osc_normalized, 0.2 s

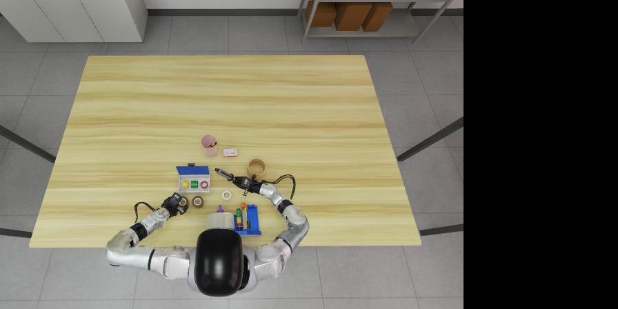R 336 -47 78, 41 83 -39, -91 36 -19, 20. L 246 197 47, 56 -31 -77, 51 86 2, 65. Camera 14 -26 1101, 40 0 -92, 0 -100 0

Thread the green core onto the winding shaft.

[0.000, 0.000, 0.000, 0.000, 0.000, 0.000, 1.00, 0.043, -0.034, 0.044, 0.130, 0.052, -0.146, -0.57]
